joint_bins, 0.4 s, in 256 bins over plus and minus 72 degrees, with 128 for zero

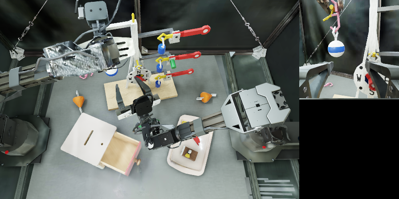R joints 7 27 14 73 -84 -45, 144 35 211, 90 41 14, 42 -91 -2, 63. L joints 6 13 -30 44 106 -84, 180 87 336, 66 14 -74, -21 98 1, 20. Camera -196 -27 821, 42 -2 -91, -2 -100 1

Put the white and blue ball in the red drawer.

125 130 126 115 131 131 255 128 128 128 128 128 128 39
